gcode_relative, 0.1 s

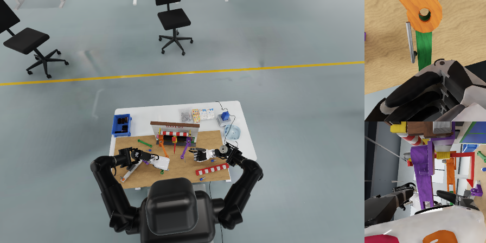R 395 -86 208, 29 94 19, 9 17 -98, 34, tips -25 117 190, -27 170 196, -32 130 140, -50 131 137, -69 135 136. L 279 104 140, -13 5 -99, -29 -96 -1, 13, tips 24 129 188, 25 165 193, 33 132 138, 50 134 137, 68 137 134. Camera 8 -25 1314, 49 -1 -87, -2 -100 0

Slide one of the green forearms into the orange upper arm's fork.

T1 G91 G1 X0.0 Y0.0 Z0.0 A0.0 B0.0 C0.0 S39.1
T2 G91 G1 X0.0 Y0.0 Z0.0 A0.0 B0.0 C0.0 S19.8
